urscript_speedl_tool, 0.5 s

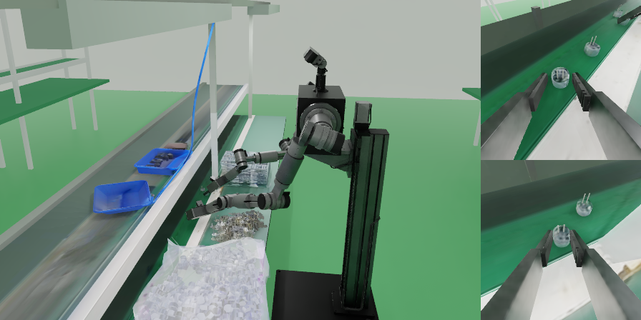R -182 959 2104, -63 66 41, 54 0 84, 22. L -223 959 1835, -46 56 69, 83 1 55, 33. Camera 973, 0 34 94, 100 0 0

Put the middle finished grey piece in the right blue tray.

speedl(in_tool([0.034, -0.002, -0.078, 0.00, 0.00, 0.00]), a=5) # right
rq_move(216) # right
speedl(in_tool([0.034, 0.004, -0.078, 0.00, 0.00, 0.00]), a=5) # left
rq_move(166) # left
